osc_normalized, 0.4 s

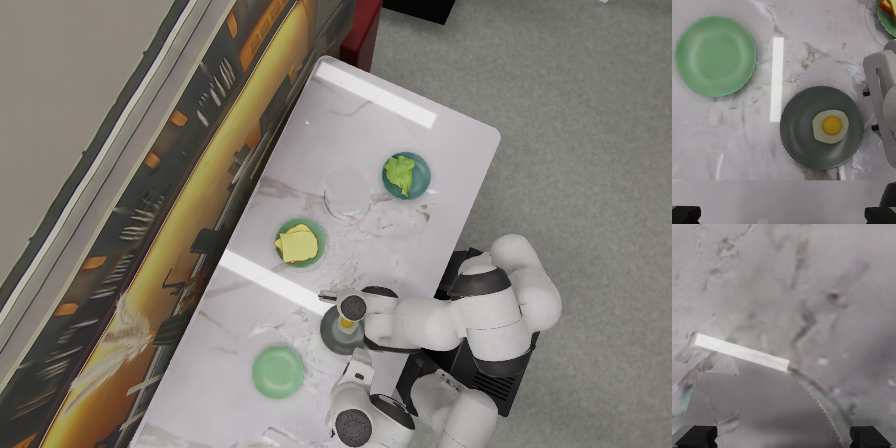R 395 31 40, 2 1 -100, -97 -24 -2, 63. L 334 214 323, 3 0 -100, -1 -100 0, 78. Camera 483 -63 1361, 4 -9 -99, -92 -40 0

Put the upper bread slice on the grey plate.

[0.207, -0.122, 0.091, 0.002, -0.005, 0.787, -0.05, 0.000, 0.000, 0.000, 0.000, 0.000, 0.000, -1.00]
